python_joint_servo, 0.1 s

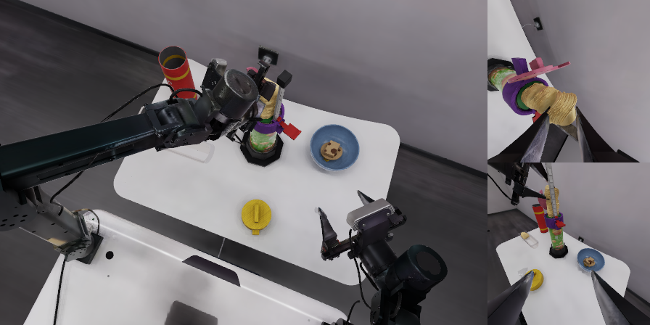R joints -5 40 22 -9 -45 -22, 257 -211 242, 69 64 -34, 68 -73 0, 87. L joints -43 97 86 -23 -21 -102, 406 3 309, 76 -29 -58, 54 -20 82, 37. Camera 75 -68 912, 28 10 -95, 34 -94 0
right.servo_j([-0.084, 0.698, 0.390, -0.162, -0.792, -0.389])
right.gripper.move(0.087)
left.servo_j([-0.758, 1.688, 1.493, -0.403, -0.361, -1.775])
left.gripper.move(0.037)

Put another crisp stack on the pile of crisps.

right.gripper.move(0.088)
left.servo_j([-0.763, 1.672, 1.486, -0.410, -0.364, -1.774])
